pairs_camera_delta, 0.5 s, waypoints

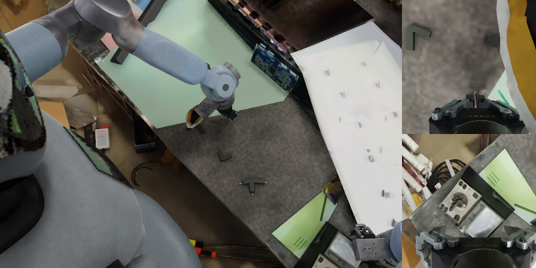R 398 322 907, 0 41 91, -4 -91 41, 103. L 95 -54 1222, 16 28 95, -65 -69 32, 5. Camera 1100, 0 -41 -91

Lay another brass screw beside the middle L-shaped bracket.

R: position x=+0 y=+0 z=+0 rotation rx=+0.0 ry=+0.0 rz=+0.1 grip=+1 | L: position x=+3 y=+18 z=-46 rotation rx=-2.4 ry=-1.9 rz=+3.9 grip=-4
